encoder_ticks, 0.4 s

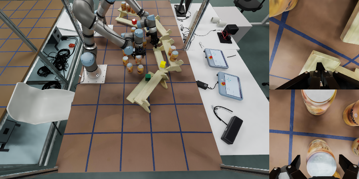R joints 94 -78 122 -135 -91 88, 464 -205 60, 0 0 -100, -99 -12 0, 88. L joints -105 -128 -92 -27 72 -141, 669 -29 58, 26 -39 -88, 84 54 1, 0. Camera 428 -1130 1005, -1 49 -87, 100 0 -1
3122,1157,3435,512,1017,3047,88,853,586,998,1738,2863,446,0

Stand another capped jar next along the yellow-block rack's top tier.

3122,1162,3437,507,1017,3047,88,854,586,997,1735,2864,446,0
